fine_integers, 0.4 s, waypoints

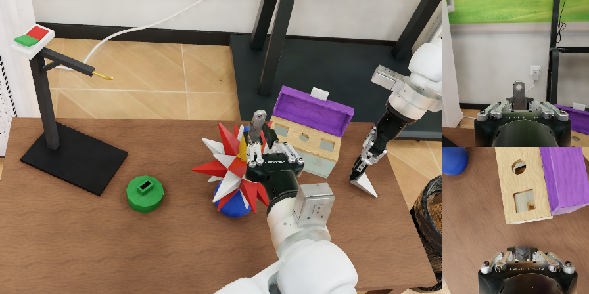R 534 -311 307, -21 27 -94, 79 -52 -33, 22. L 489 -27 533, 98 5 -17, 5 -100 1, 20. Camera 3 199 1130, 58 -21 -79, -13 -98 16
53427,-31105,30690,-24682,-13076,814,2161,48879,-2688,53327,-23804,-683,-20025,2002

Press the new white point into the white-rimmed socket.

53639,-31166,29673,-24691,-13076,751,1774,48783,-2684,52840,-23895,-595,-19859,0
